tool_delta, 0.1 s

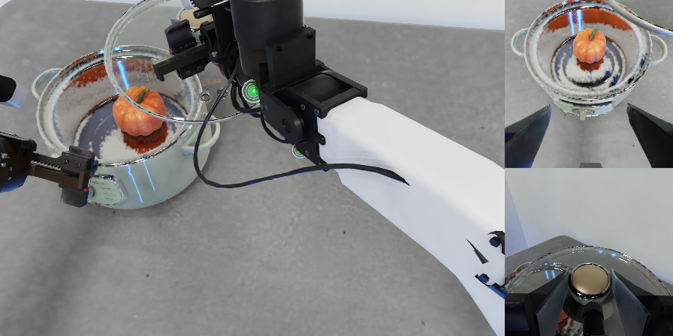R -69 336 443, -52 25 82, 84 -1 54, 46. L -233 425 302, 19 75 63, 96 1 -29, 86. Camera 604, 0 83 56, 100 0 0

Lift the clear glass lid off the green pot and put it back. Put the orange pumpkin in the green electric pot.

R498476514503498499469 L492501480500505500502
